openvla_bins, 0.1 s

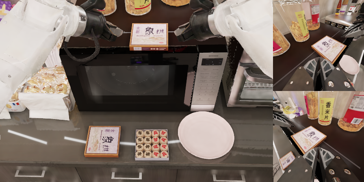R 120 -176 811, -49 -4 87, 75 -52 40, 0. L -47 -179 822, 63 -3 78, 66 54 -52, 0. Camera 847, -5 -65 -75

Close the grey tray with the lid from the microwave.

128 129 132 128 128 128 0 129 130 133 128 128 128 0
